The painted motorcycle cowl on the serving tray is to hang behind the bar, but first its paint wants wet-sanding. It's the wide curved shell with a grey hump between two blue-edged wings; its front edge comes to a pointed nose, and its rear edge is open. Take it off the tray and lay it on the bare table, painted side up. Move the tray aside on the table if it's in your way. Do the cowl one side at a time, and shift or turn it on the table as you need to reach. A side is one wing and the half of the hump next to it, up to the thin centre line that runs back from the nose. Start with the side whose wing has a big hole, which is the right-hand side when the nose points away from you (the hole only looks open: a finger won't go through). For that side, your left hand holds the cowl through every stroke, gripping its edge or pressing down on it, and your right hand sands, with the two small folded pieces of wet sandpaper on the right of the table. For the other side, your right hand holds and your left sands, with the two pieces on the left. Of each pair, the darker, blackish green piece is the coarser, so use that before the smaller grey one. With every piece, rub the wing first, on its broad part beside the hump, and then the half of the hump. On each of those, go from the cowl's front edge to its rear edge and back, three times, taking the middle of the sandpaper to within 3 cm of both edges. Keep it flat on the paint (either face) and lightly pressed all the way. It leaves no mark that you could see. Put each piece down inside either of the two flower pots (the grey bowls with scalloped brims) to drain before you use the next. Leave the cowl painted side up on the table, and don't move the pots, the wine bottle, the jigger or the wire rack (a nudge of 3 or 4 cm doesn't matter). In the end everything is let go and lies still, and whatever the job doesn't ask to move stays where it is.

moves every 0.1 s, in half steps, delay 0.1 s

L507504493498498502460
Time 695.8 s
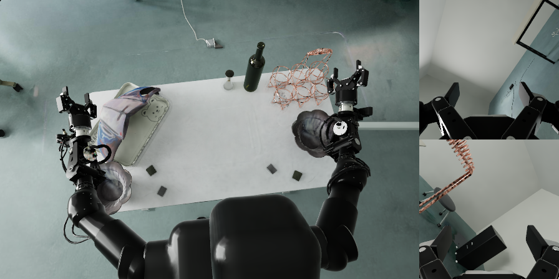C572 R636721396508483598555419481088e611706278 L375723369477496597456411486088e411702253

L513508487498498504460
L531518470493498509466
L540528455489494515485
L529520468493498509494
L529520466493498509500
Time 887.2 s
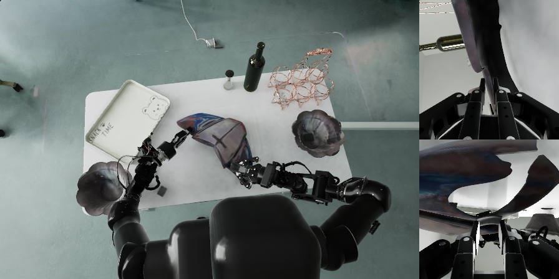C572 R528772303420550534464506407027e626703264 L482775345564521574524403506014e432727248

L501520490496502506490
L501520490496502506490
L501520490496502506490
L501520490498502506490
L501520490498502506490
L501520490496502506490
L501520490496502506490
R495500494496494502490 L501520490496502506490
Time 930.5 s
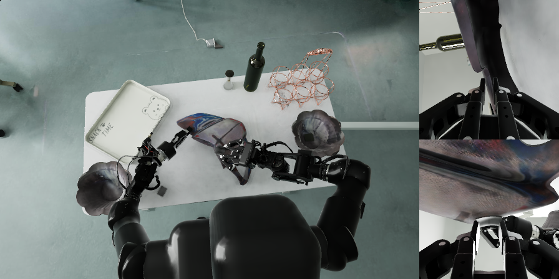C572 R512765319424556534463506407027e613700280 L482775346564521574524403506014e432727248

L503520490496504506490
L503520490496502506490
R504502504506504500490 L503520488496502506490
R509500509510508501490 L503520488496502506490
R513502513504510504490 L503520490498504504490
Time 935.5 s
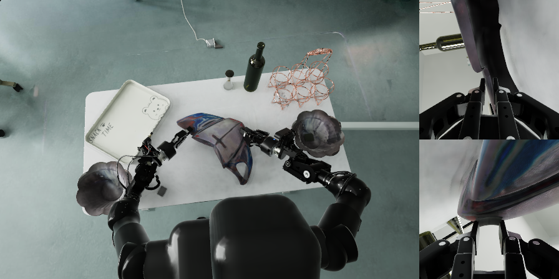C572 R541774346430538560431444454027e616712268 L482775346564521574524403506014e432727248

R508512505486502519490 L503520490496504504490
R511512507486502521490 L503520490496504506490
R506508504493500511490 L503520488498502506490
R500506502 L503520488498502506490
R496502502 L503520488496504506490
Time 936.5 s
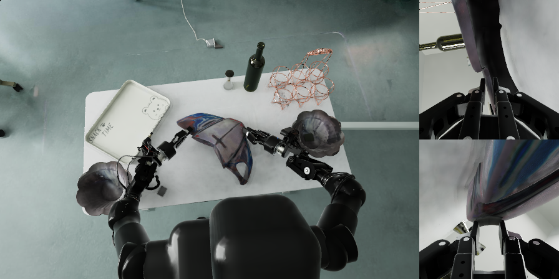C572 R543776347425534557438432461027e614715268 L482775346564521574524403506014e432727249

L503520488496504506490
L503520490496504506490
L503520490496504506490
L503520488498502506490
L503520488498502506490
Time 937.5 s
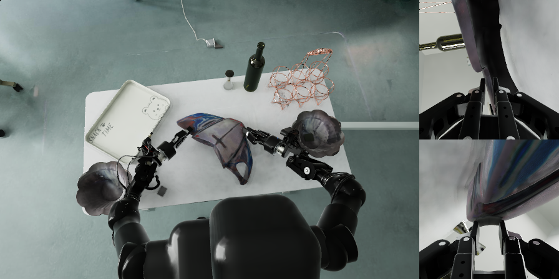C572 R543776347425534557438432460027e614715268 L482775346564521574524403507014e432727249

R487486491506492499490 L503520490498502506490
R485486493513494489490 L503520488496504506490
R481482488517494487490 L503520488496504506490
R481482488517494487490 L503520490496504506490
R481484488515494485490 L503520490496502506490
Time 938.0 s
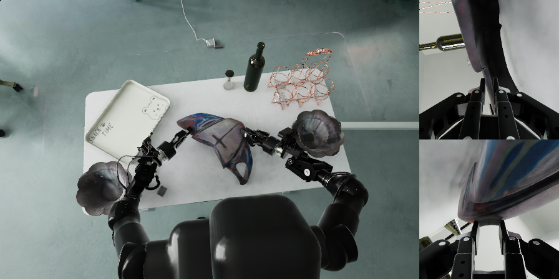C572 R541774345425535557436440452027e616713268 L482775346564521574524403506014e432727248

R481484486515492485490 L503520490498502506490
R479484486513492489490 L503520488498502506490
R481488488509492491490 L503520488496502506490
R481488488507492491490 L503520488496504506490
R481488486507492491490 L503520490496504506490
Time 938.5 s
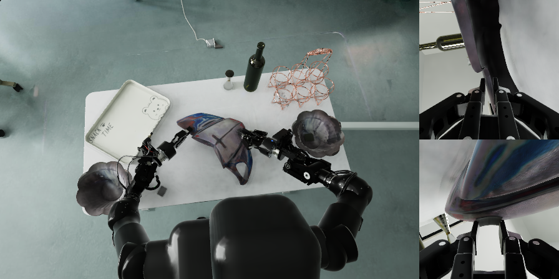C572 R537771343427538557432454443027e617711269 L482775346564521574524403506014e432727248

R481490486507490493490 L503520490496504506490
R483490489506492495490 L503520488498502506490
R483490489506492495490 L503520488498502506490
R483490487506492495490 L503520488498504506490
R483492487506492495490 L503520490496504506490
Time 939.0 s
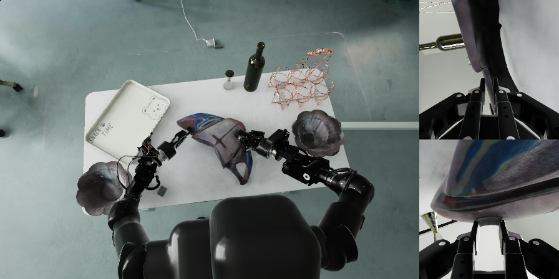C572 R533769340426540554433463436027e618708270 L482775346564521574524403506014e432727248

R483492487506492495490 L503520490496504506490
R483492487506492495490 L503520488496502506490
R483492487504492496490 L503520488496502506490
R485492489504492496490 L503520490496502506490
R485494489504492496490 L503520490496504506490
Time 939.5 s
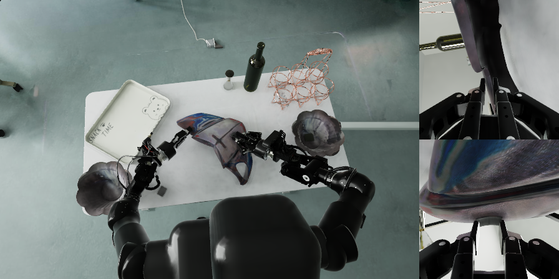C572 R530768337425541551436469430027e618707271 L482775346564521574524403506014e432727248

R485494487502492498490 L503520488496504506490
R485494487502492500490 L503520490496502506490
R483494485504492500490 L503520490498502506490
R483494485504492498490 L503520488498502506490
R481492484502490498490 L503520488496504506490
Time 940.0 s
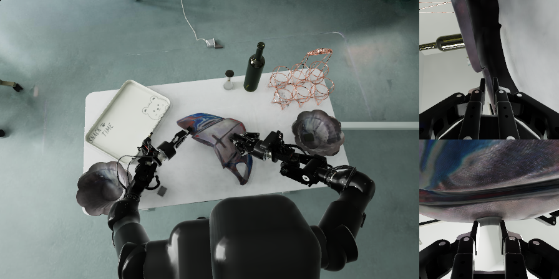C572 R527767335423541548439473425027e618706272 L482775346564521574524403506014e432727248

R481492484502490498490 L503520488496504506490
R483494485504492498490 L503520490496504506490
R483494485506492499490 L503520490496502506490
R483494485504492498490 L503520488496502506490
R481494484504490498490 L503520488498502506490
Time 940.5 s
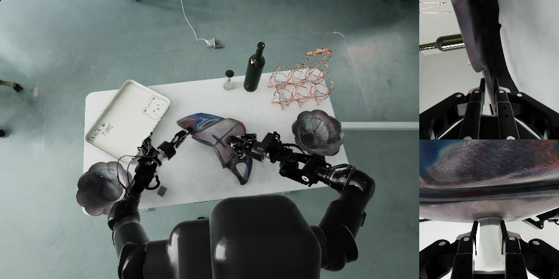C572 R524766332421542544444477421027e617706273 L482775346564521574524403507014e432727248

R483494485504490498490 L503520490498504504490
R481494482504492498490 L503520490496504504490
R481494482504492496490 L503520490496504506490
R483494483504490496490 L503520488496502506490
R483496485504490496490 L503520488496502506490
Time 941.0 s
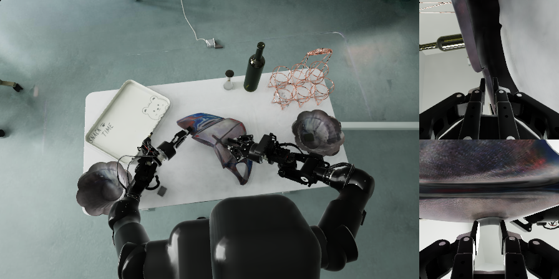C572 R520765328419543540449482416027e617705274 L482775346564520574524403506014e433727249

R485496485504492496490 L503520490496502506490
R483494483504492496490 L503520490496504506490
R483494483502490496490 L503520488496504506490
R483496485504490494490 L503520490496502506490
R483496485505490492490 L503520490498502506490
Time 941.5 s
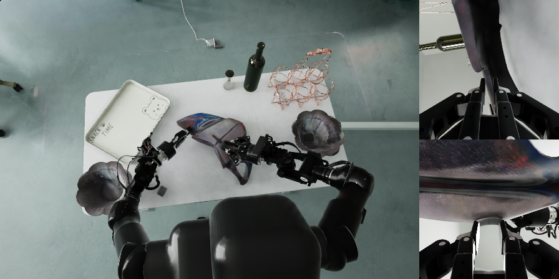C572 R517765325418545536454488412027e616703275 L482775346564521574524403506014e432727249

R483496483505492492490 L503520488498502506490
R485496483505492490490 L503520488496502506490
R485496483505490490490 L503520490496504506490
R485498483505492492490 L503520490496504506490
R489498489502494494490 L503520490496502506490
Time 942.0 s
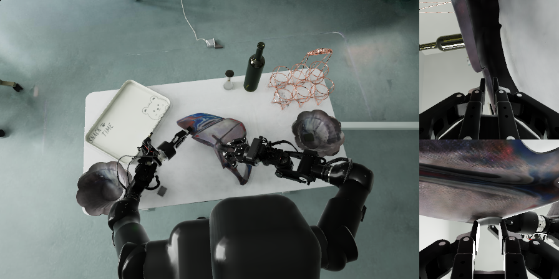C572 R514764321420550533460495409027e615701278 L482775346564521574524403506014e432727248

R489498489505496490490 L503520488498502506490
R489500489511496487490 L503520488498502506490
R487502487511496487490 L503520490496504506490
R491504489505496492490 L503520490496504506490
R493504491 L503520488496502506490
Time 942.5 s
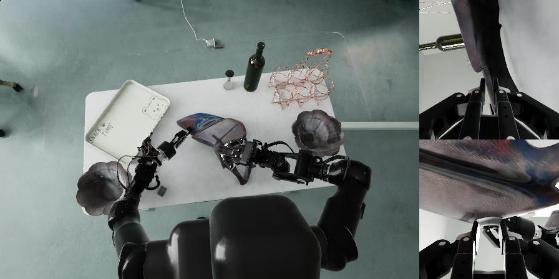C572 R512764320424555535462506408027e614700279 L482775346564521574524403506014e432727248

R497504494 L503520488498502506490
R498504496 L503520490496502506490
R498504496 L503520490496504506490
R498504496 L503520488496504506490
R500504496 L503520490496502506490
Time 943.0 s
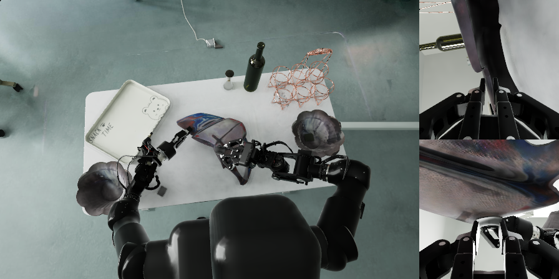C572 R512764319424556534463506407027e613700280 L482775346564521574524403507014e432727248

R500504496 L503520490498502506490
R500504496 L503520488498502506490
R500504496 L503520488496504504490
R500504496 L503520488496504504490
R500504496 L503520490496502506490
R500504496 L503520490498502506490
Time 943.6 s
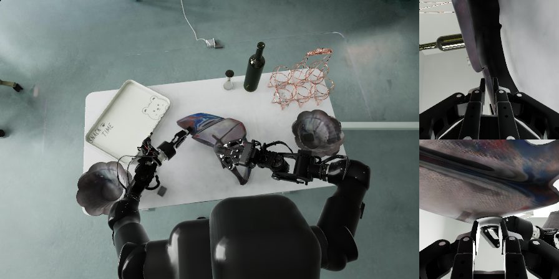C572 R512764319424556534463506407027e613700280 L482775346564521574524403506014e432727249

R500504496 L503520488498504506490
R500504496 L503520488496504506490
R500504496 L503520490496504506490
R500504496 L503520490496502506490
R500504496 L503520490496502506490
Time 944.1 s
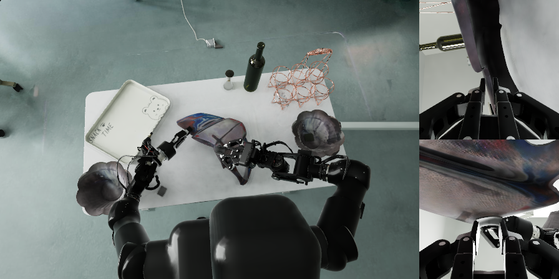C572 R512764319424556534463506407027e613700280 L482775346564521574524403506014e432727249

R500502500504506500490 L503520488496502506490
R502502504508512501490 L503520488496502506490
R507504509503510506490 L503520490496504506490
R511504511497508510490 L503520490496504506490
R517506515495510510490 L503520490498502506490
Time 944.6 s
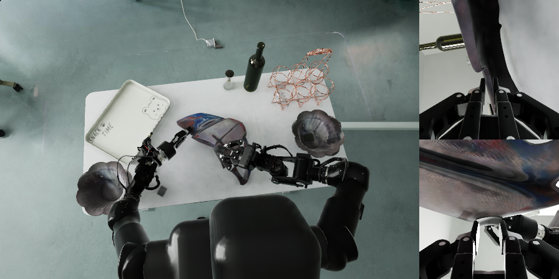C572 R512764320424552540458508410027e613702278 L482775346564521574524403507014e432727248

R520506520495510510490 L503520488498502506490
R522506524495510508490 L503520488498502506490
R524506524496512506490 L503520488496504506490
R524508524496512506490 L503520488496504506490
R524508522494512505490 L503520488496504506490
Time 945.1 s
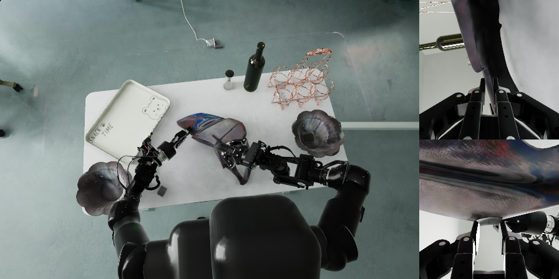C572 R514764323422547542452499412027e615704276 L482775346564521574524403506014e432727248

R524508522496512506490 L503520488496504506490
R524508522496510504490 L503520490496504506490
R522508520496510504490 L503520488496504506490
R524508522496512502490 L503520488496502506490
R522508520496510502490 L503520488498502506490
